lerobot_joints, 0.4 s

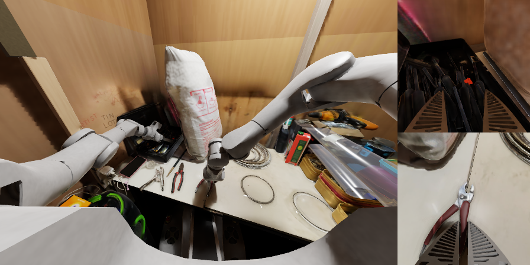R joints 23 -22 -138 -128 163 28 -53, 180 -55 21, 34 -3 -94, -8 -100 0, 15. L joints 29 29 33 -33 -13 22 -49, 538 269 68, 60 -44 -66, -59 -81 0, 82. Base. Camera -238 24 587, 87 0 -50, 0 -100 0
{"right_j1.pos": 22.6, "right_j2.pos": -21.8, "right_j3.pos": -137.5, "right_j4.pos": -128.0, "right_j5.pos": 163.1, "right_j6.pos": 27.5, "right_j7.pos": -52.6, "right_grip.pos": 12, "left_j1.pos": 28.7, "left_j2.pos": 28.5, "left_j3.pos": 33.4, "left_j4.pos": -32.6, "left_j5.pos": -13.1, "left_j6.pos": 22.0, "left_j7.pos": -48.6, "left_grip.pos": 68, "forward.pos": 0.0, "left.pos": 0.0, "turn_left.pos": 0.0}

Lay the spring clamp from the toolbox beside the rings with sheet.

{"right_j1.pos": 22.6, "right_j2.pos": -21.8, "right_j3.pos": -137.5, "right_j4.pos": -128.0, "right_j5.pos": 163.1, "right_j6.pos": 27.5, "right_j7.pos": -52.6, "right_grip.pos": 0, "left_j1.pos": 28.8, "left_j2.pos": 28.0, "left_j3.pos": 31.9, "left_j4.pos": -32.6, "left_j5.pos": -11.6, "left_j6.pos": 22.0, "left_j7.pos": -48.9, "left_grip.pos": 70, "forward.pos": -0.1, "left.pos": 0.0, "turn_left.pos": 0.0}
